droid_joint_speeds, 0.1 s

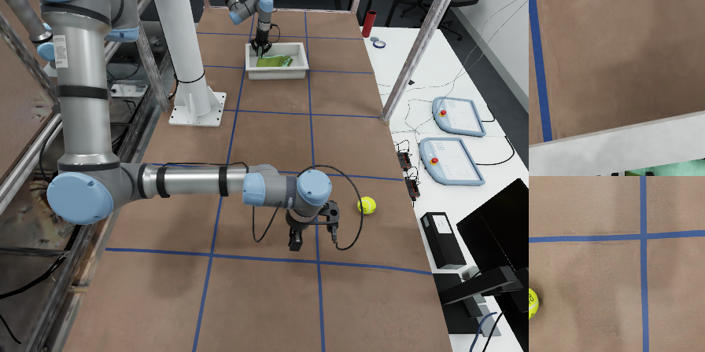R joints 87 -89 92 -95 140 2, 481 -777 193, -8 7 -99, -1 -100 -7, 88. L joints -35 -80 -109 -118 -120 -146, 297 491 34, -13 1 -99, 98 -12 -13, 26. Camera 409 -1133 994, -3 58 -82, 100 5 1

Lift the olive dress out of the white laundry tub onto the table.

[0.00, 0.00, 0.00, 0.00, 0.00, 0.00, 0.00, 0.02, -0.01, 0.04, -0.04, 0.01, -0.02, 0.70]
